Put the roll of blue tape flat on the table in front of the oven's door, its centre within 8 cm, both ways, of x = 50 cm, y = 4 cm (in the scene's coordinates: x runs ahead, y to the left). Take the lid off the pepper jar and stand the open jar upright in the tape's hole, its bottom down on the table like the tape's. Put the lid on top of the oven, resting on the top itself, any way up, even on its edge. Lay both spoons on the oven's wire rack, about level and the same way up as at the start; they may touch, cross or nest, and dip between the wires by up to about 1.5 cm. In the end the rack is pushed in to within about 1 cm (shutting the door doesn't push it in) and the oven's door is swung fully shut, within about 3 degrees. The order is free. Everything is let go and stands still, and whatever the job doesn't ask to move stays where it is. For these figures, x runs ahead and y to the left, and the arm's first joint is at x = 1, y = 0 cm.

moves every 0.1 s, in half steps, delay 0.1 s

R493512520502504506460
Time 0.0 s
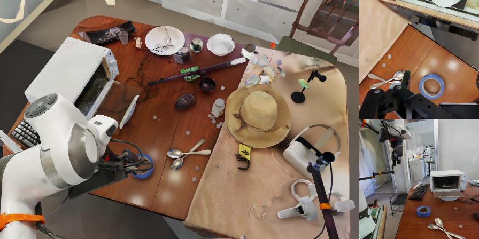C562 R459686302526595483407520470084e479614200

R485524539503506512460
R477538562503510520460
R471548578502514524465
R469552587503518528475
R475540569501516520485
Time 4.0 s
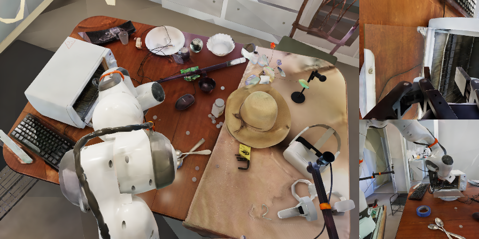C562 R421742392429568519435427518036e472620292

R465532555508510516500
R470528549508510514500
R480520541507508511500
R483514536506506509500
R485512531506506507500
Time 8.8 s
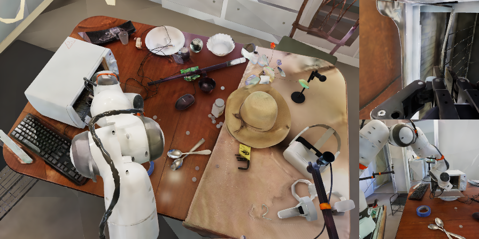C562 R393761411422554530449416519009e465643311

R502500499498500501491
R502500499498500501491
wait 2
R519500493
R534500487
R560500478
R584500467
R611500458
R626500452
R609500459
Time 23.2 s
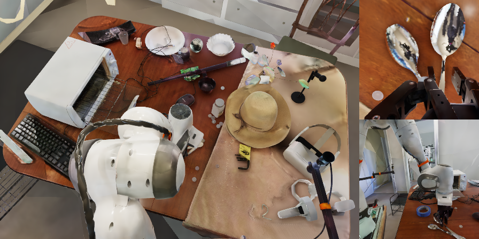C562 R502774357499600498472502596026e476619291

R505518511
R505512511
R505508511
R505508511
R504506509
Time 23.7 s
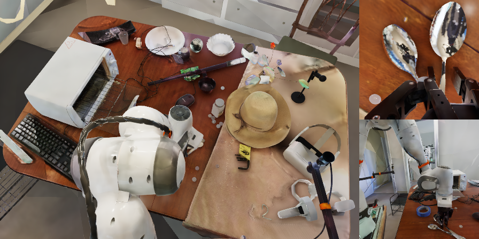C562 R502776357499600499472501596026e476620293

R503506505
R503504503
hold
hold
hold
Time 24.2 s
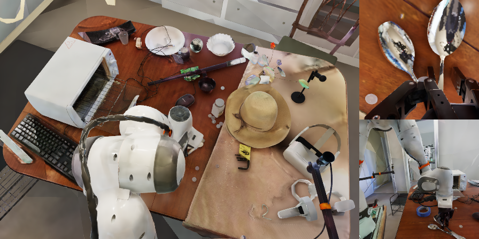C562 R503777358500600500472500596026e476621294

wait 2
R499498496500500500474
R499498496500500500474
R500498494500500500477
R499500490498500501487
R499500490498502501492
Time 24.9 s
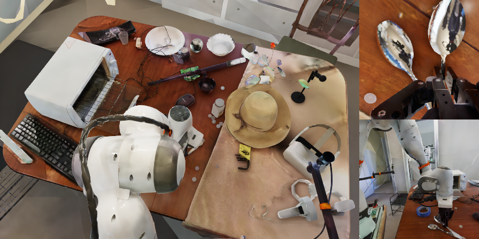C562 R503777359500600500472500596008e476621294

R499500490498502501492
R499478490498500501492
R499458490
R492422494501494504492
R482388496503486505492
R449372511505478511492
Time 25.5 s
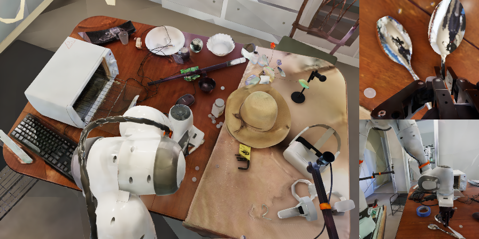C562 R504773360501600501471499596008e476619291

R419370521506472513492
R405398523506474513492
R401426524503476512492
R405452525502478508492
R430470516500484506492
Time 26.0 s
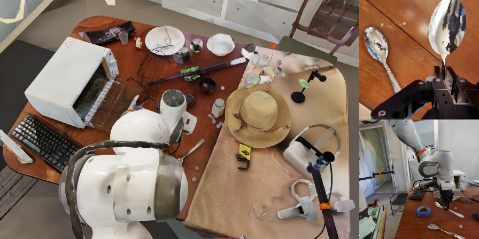C562 R491756368494600507458491590008e476612280

R433476522500484506492
R431476529500484506492
R421474537500482508492
R433478530500486506492
R432484532500486506492
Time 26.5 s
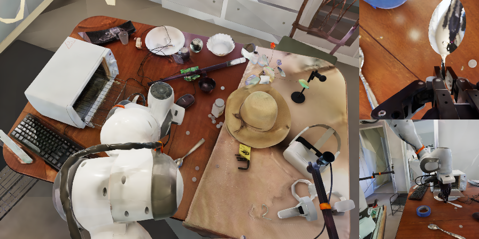C562 R478751375490599510449486585008e474612280

R431488535500486506492
R422488541500484506492
R436492533499486504492
R433492536500486506492
R430494539500484506492
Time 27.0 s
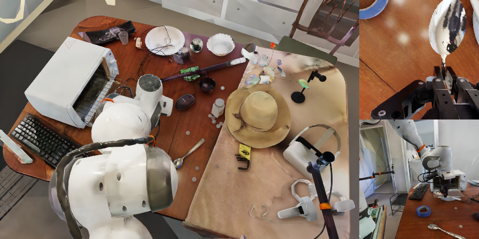C562 R465749382485598512442482579008e472613282

R421492546500482506492
R435494538499486504492
R432496539499486504492
R428498542500484506492
R419498546500482506492
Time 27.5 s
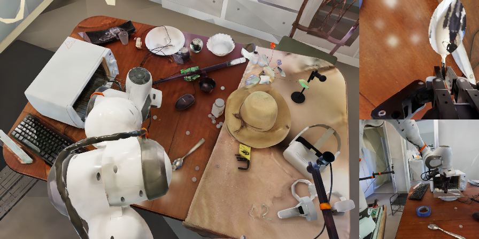C562 R453747390481597513436478573008e469616286

R435498538499486504492
R434500540499486504492
R431500543502486506492
R420500548502482506492
R434500538499486504492
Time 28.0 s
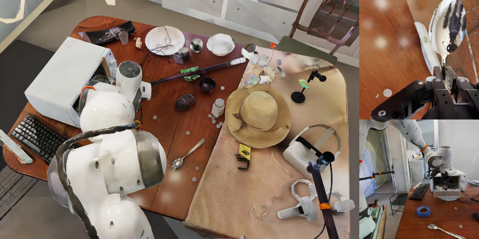C562 R440747398476596514430473566008e467620291

R432500541499486504492
R429500546501486504492
R420500550502484506492
R434500540501486504492
R432510541501484504492
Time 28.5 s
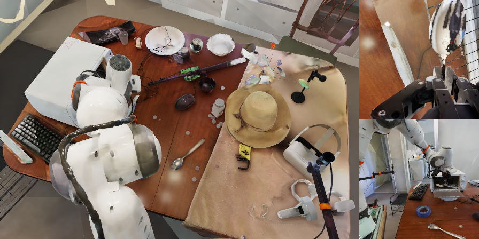C562 R428747406472595514426469559008e464625297

R433516543501484504492
R431518543501484504492
R443516534499488504492
R455522526499492502492
R464526520498494501492
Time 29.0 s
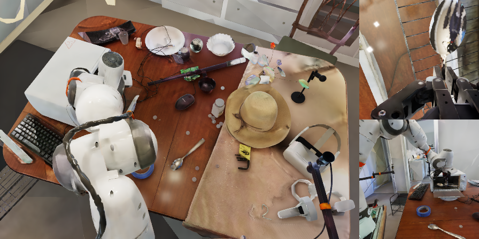C562 R417750413468594514422465552008e461632303

R469526516
R473522513
R478520510
R481516507
R485514506
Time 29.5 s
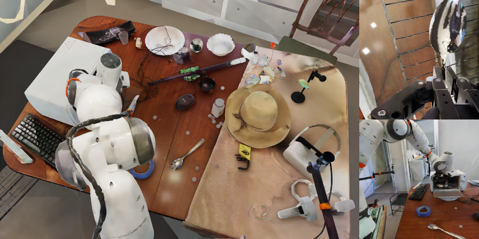C562 R413755415467593514422465551008e460637306

R485514506
R485514506
R485512506
R487506506
R490504503
